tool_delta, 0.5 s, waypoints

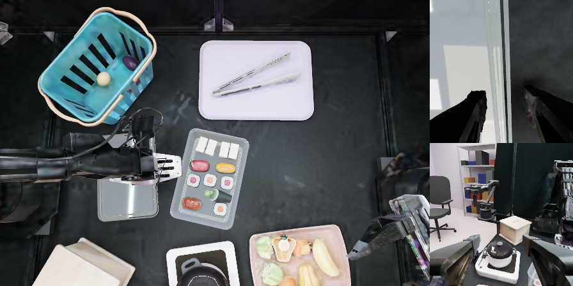R 195 407 -106, -93 0 -37, -36 -3 93, 55. L -153 693 53, 0 100 0, 100 0 7, 24. Camera 707, -1 98 18, 100 1 0

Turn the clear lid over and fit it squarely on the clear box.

R501500500500500500500 L502500498499500499476
